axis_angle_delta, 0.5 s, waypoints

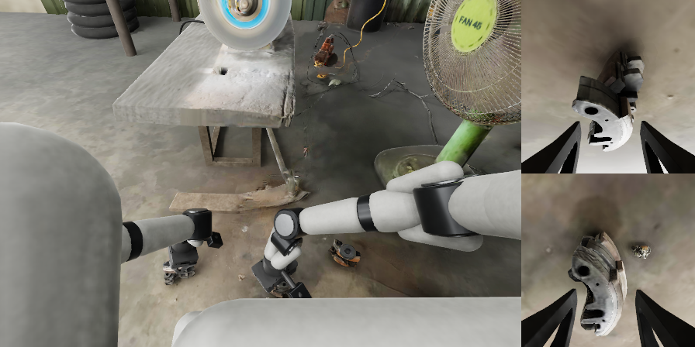R 344 23 65, 2 0 -100, -60 80 -1, 48. L 395 294 64, -13 32 -94, -93 -37 0, 48. Base. Camera 64 61 775, 69 -1 -72, -1 -100 0

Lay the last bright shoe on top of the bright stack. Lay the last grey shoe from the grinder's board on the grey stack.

right position: 1.3 -0.7 6.0; rotation: 0.64 0.74 0.23 1.4; gripper: 4.9
left position: -0.3 0.8 5.6; rotation: -0.70 0.02 -0.71 1.3; gripper: 4.9
base: 0.0 0.0 0.0
